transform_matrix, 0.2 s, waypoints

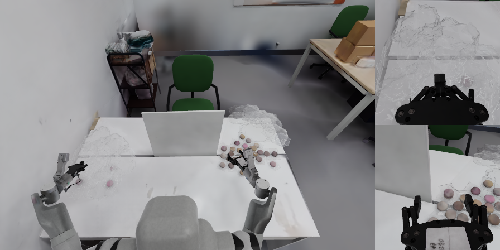R 464 -336 228, 93 23 -28, 25 -97 2, 70. L 472 567 203, 88 -4 -47, -4 -100 1, 0. Camera -73 -46 1124, 66 -2 -75, -5 -100 -2
right matrix: 0.268 0.249 0.931 0.464 0.091 -0.968 0.233 -0.336 0.959 0.022 -0.282 0.228; gripper: 0.070
left matrix: 0.470 -0.037 0.882 0.472 -0.011 -0.999 -0.036 0.567 0.882 0.007 -0.471 0.203; gripper: 0.000

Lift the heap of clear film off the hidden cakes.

left matrix: 0.530 -0.063 0.845 0.463 -0.029 -0.998 -0.056 0.565 0.847 0.005 -0.531 0.195; gripper: 0.041
